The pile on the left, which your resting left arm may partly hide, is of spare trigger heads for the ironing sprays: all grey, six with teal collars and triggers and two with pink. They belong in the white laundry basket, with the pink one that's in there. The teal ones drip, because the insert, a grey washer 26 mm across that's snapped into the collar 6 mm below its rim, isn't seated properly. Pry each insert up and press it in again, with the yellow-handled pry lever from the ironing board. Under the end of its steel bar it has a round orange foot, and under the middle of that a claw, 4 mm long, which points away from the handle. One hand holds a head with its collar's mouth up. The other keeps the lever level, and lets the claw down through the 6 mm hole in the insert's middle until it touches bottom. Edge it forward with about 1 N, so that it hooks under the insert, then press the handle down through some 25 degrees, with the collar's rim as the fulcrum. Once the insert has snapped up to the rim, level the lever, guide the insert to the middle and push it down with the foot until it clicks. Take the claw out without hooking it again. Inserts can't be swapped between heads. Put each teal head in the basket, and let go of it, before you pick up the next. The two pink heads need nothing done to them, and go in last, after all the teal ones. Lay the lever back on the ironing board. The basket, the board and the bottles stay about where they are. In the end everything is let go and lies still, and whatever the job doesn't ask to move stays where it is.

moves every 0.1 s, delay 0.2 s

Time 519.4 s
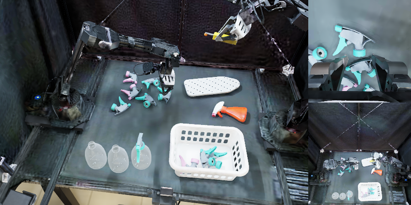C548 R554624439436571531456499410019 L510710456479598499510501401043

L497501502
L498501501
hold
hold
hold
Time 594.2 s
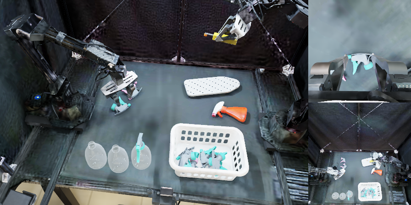C548 R554624438439574529457500410019 L466697429505599510425510435043

L472535520501474517500
L479527514501482514500
L487516506500491509500
L491510504500496506500
L493506502500498505500
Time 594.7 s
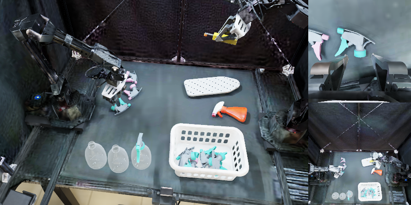C548 R554624438439574529457500410019 L455709439484598509460502408043

L493506501500498504500
L493505502500499504500
L493505501499499504500
L494504501499499503500
L497503501
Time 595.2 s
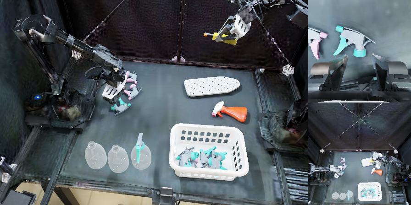C548 R554624438439574529457500410019 L454710439482598509461501408043

L498501501
hold
hold
hold
hold
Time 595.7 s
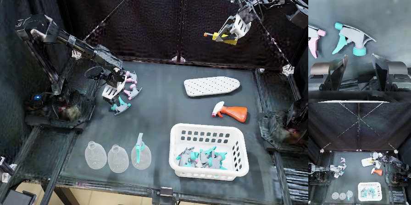C548 R554624438439574529457500410019 L454710439480598508461500408043

L499504500
L499508500
L498518501
L496526502501499500500
L495526502
L495521502
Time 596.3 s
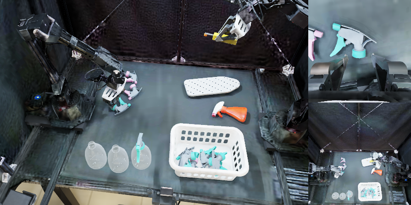C548 R554624438439574529457500410019 L453715439480598508461500408043

L497514502
L498509502
L500504501
L500502501
hold
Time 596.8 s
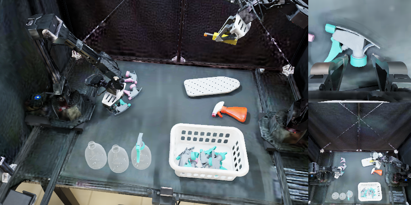C548 R554624438439574529457500410019 L451722440480598508461500408043

hold
hold
L500500500500499500460
L500500500500499500460
L500500501500500500470
L500500500500500500474
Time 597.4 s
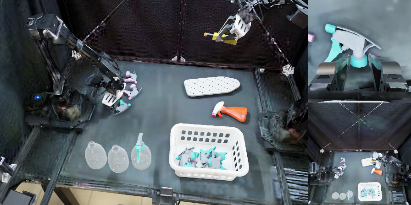C548 R554624438439574529457500410019 L451722440480598509462500408028

L500500501500500500474
L500500500500500500474
L500497499
L501494499
L504481498
L510468497500501498490
L522451492497509489490
L530440486493517481490
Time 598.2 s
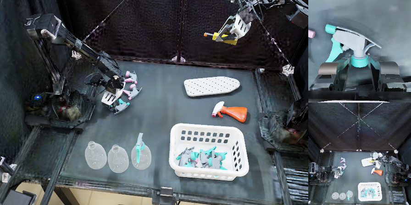C548 R554624438439574529457500410019 L451717440478597509463500407026

L535446481492528472490
L537457479492533467490
L538465477496537464490
L536469478499537465490
L536469478504538466490
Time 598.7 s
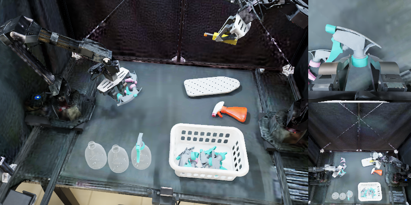C548 R554624438439574529457500410019 L464697434518598499431512429026

L536469477508537466490
L537467476512536467490
L537466476515535468490
L537465475518534469490
L537465476521532469490
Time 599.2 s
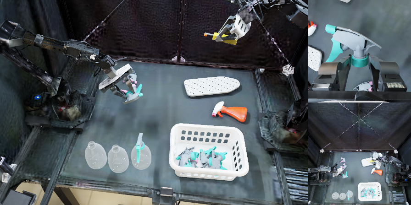C548 R554624438439574529457500410019 L478685425559580488420556479026

L538464475524529469490
L538464475525527469490
R496502494500497500490 L539462474528525470490
R493503488499495500490 L540460476530521470490
R483505471499488500490 L541457474532518470490
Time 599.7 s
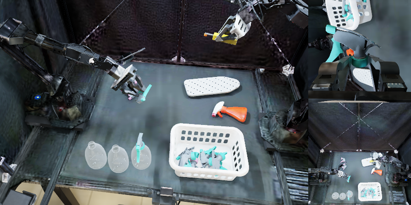C548 R554624438439574529458500409019 L493673416582554481455581537026

R474508456499482499490 L541456474534516470490
R466511441498476497490 L539456474534512472490
R476508457498483498490 L527466481523506480490
R475505455498483499490 L528466481522503481490
R472505451499482499490 L533462480529501479490
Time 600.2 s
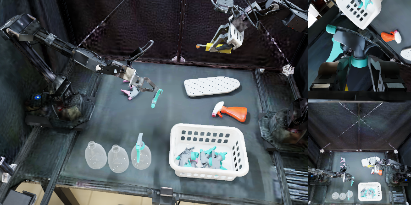C548 R544627422436576512480499402019 L508659407593530481496561579026

R466508438499478499490 L538455475536501475490
R474509445499483500490 L536456474535498477490
R483509459499490500490 L533458476533495479490
R491508474499496501490 L525466482523494485490
R496509483 L517473486515495489490
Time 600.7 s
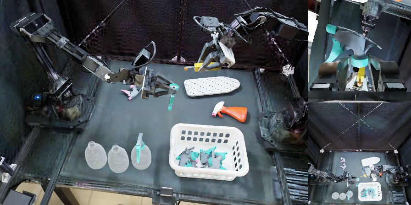C548 R534631404436577497502498400019 L521648400599511491507518598026

R499508490 L509480491507498493490
R500507493 L503484494502499495490
R501504495 L501485495500500497490
R502502497 L500486494500501497490
R502501497 L500487494500501497490
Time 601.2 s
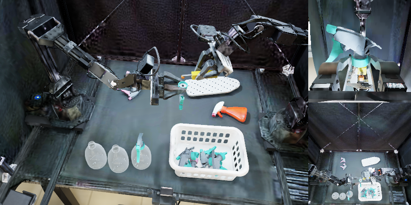C548 R532634399436577496505498400019 L526643398600503498502499600026

R502501497 L500487494500501497490
R502501496 L500489496500501497490
R502500497 L500492498
R502499498 L500495499
R501498499 L500496500
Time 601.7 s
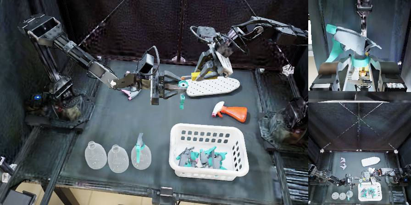C548 R532635398436577495505498400019 L526641396600502497503499600026

L499497500
L499498500
L499498500
hold
hold
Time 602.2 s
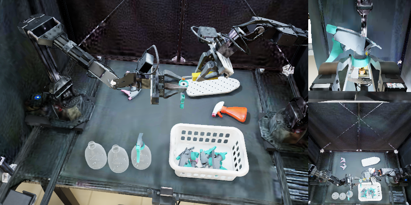C548 R532635398436577495505498400019 L526640396600501497503499600026

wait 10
R501501500
R501503499
R501506498
R501507497
R500507497
R500506498
R500506499
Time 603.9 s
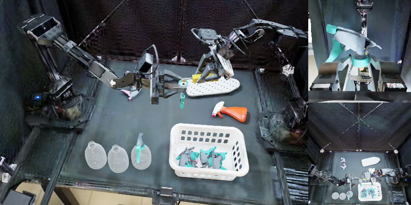C548 R532637397436577495505498400019 L526640396600500497503499600026

R500505500
R500504500
R500503500
R500503500
R500503500
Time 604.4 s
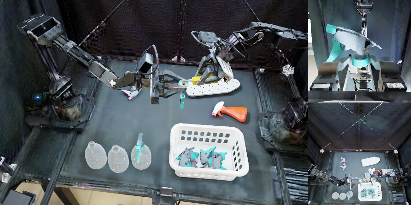C548 R532638397436576495505498400019 L526640396600500497503499600026

R499503499
R499504500
R499502499
R499503500
R499503499
R499503499
R499503499
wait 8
R499500500
R498500501
R498500500500500503490
R498501501500500504490
R499502500500500508490
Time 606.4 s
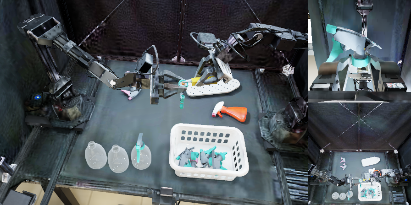C548 R532639397436576495505498400019 L526640396600501497503499600026

R500503501499500511490
R500504502499500513490
R500503502499500514490
R500503503500500515490 L501500502
R500502504500500515490 L501500503
